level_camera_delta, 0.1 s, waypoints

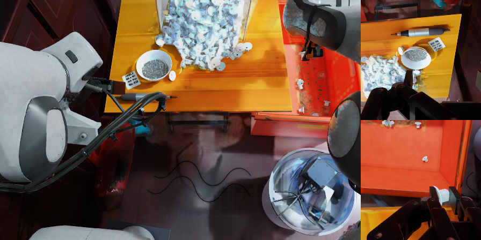R 333 763 533, 2 100 0, -6 0 -100, 23. L -227 534 314, 6 89 46, -99 -1 14, 88. Camera 810, -8 92 39, 100 9 0

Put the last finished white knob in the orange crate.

R500496491500500502525
